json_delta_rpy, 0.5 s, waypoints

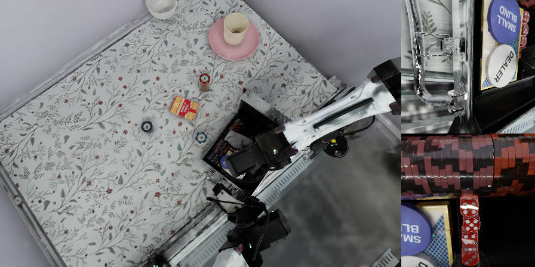R 89 -106 41, 9 1 -100, 22 -98 1, 14. L 1 -18 35, 36 -46 -81, 17 -82 54, 11. Camera 115 71 759, 17 -15 -97, -64 -76 0

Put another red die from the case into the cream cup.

{"right": {"position": {"x": 52.3, "y": 57.3, "z": 96.9}, "rotation": {"roll": -1.2, "pitch": -3.3, "yaw": 1.2}, "grip": 0.08}, "left": {"position": {"x": 1.0, "y": -2.0, "z": -4.1}, "rotation": {"roll": -0.4, "pitch": -0.2, "yaw": 0.2}, "grip": 0.00}}
